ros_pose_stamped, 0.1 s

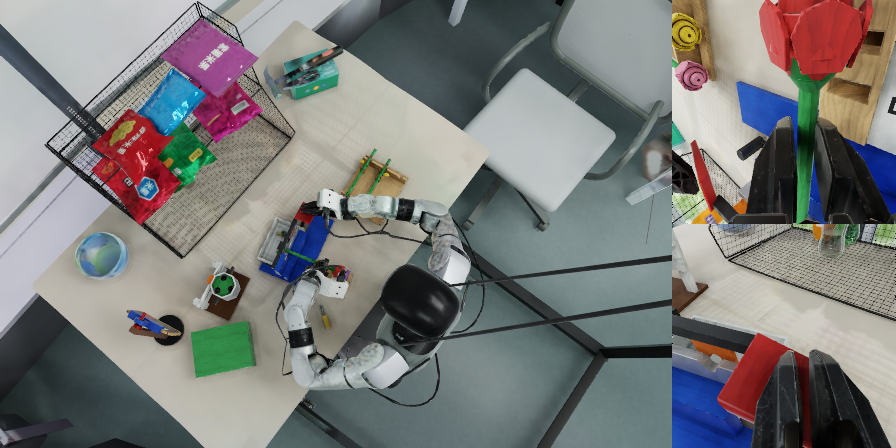R 402 -86 105, 79 53 -30, 55 -83 0, 8. L 272 4 70, 17 -61 -77, -19 75 -64, 9. Camera 93 189 1331, 17 -23 -96, -80 -60 0
right_pose: {position: {x: 0.4019, y: -0.0863, z: 0.1049}, orientation: {x: -0.773, y: -0.233, z: -0.564, w: 0.172}}
right_gripper: {position: 0.0076}
left_pose: {position: {x: 0.2720, y: 0.0041, z: 0.0702}, orientation: {x: -0.119, y: 0.933, z: -0.335, w: 0.050}}
left_gripper: {position: 0.0091}

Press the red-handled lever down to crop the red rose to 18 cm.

right_pose: {position: {x: 0.3975, y: -0.0835, z: 0.0972}, orientation: {x: -0.778, y: -0.236, z: -0.556, w: 0.174}}
right_gripper: {position: 0.0074}
left_pose: {position: {x: 0.2720, y: 0.0041, z: 0.0701}, orientation: {x: -0.119, y: 0.933, z: -0.335, w: 0.051}}
left_gripper: {position: 0.0000}
